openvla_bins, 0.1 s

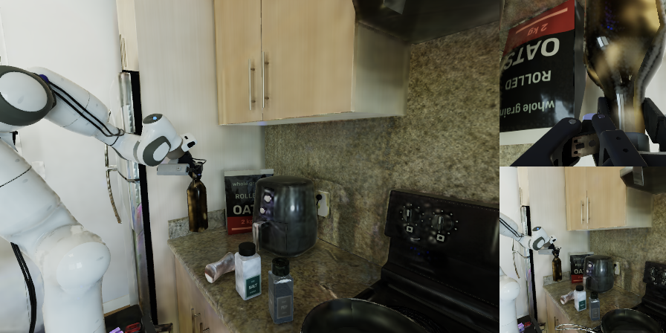R -243 43 1045, 25 60 76, -94 -2 33, 35. Camera 530, -2 -99 -14

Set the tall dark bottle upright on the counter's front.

121 132 135 128 124 128 0
